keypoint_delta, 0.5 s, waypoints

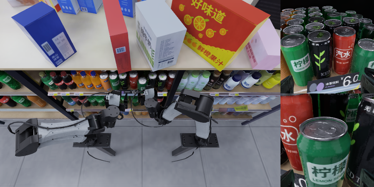R 26 792 452, -26 20 94, 96 -1 27, 74. L -119 709 380, 18 18 97, 98 2 -18, 75. Camera 869, 0 88 47, 100 0 0

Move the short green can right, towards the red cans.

R482506545501499500491497500 L500500500496499502505500500
